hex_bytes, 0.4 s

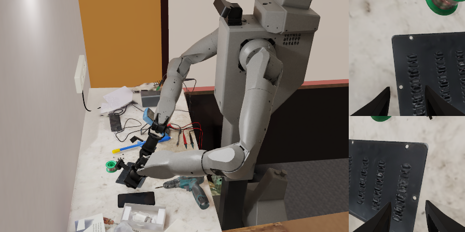R -165 1295 1477, -44 83 -35, 12 44 89, 41. L -213 1296 1335, -39 84 39, 42 -22 88, 42. Camera 1316, 0 56 83, 100 0 0

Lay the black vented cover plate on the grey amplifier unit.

81A8007FB80B82F82089D7F480480680080080088D
